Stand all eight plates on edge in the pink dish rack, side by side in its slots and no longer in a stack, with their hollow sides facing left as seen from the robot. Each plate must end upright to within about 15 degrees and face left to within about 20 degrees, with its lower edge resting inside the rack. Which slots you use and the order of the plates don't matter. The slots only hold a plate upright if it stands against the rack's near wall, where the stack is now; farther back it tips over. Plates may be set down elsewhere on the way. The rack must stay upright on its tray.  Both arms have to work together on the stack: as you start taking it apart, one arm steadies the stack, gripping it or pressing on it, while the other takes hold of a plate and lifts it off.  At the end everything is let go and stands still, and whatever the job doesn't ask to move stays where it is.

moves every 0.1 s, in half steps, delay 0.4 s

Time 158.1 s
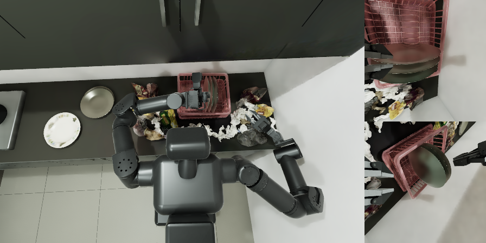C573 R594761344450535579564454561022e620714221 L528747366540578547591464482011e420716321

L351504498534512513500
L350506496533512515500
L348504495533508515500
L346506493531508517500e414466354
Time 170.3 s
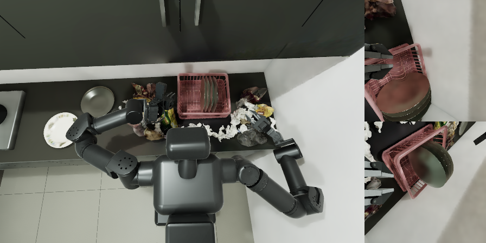C573 R594761344450535579564454561022e620714221 L474744366541555573589493455011e378708287

L353538478523500537500
L353542478522498541500
L358550473517494544500
L360554472516490548500e504452464
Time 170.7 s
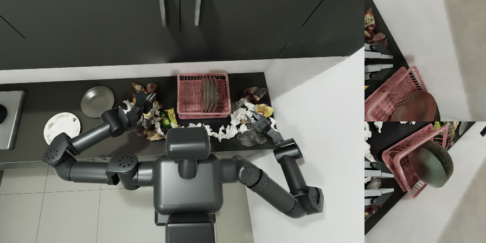C573 R594761344450535579564454561022e620714221 L446745365537543582585520451011e368696262

L369554470515490550500e505462481
L374562467510490553500
L373564465509490550500
L370564466509490550500
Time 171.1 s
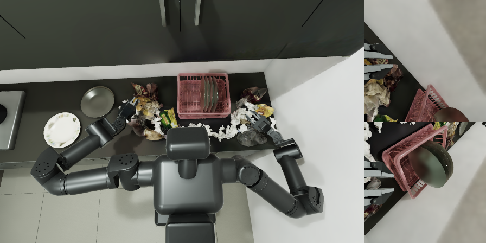C573 R594761344450535579564454561022e620714221 L418752361522537590575554460011e368688249

L371570464505492549500
L375572464500496546500
L378578462495498540500
L380582461492498537500
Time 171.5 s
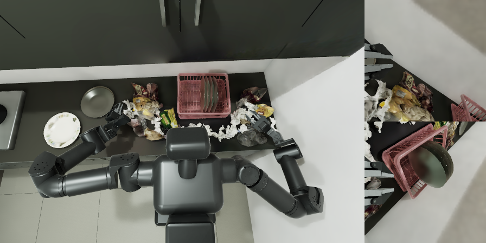C573 R594761344450535579564454561022e620714221 L393762356503532595551581471011e368684247

L386586460487502532500
L388588461482504528500
L396592471483502524500
L409594483485502523500
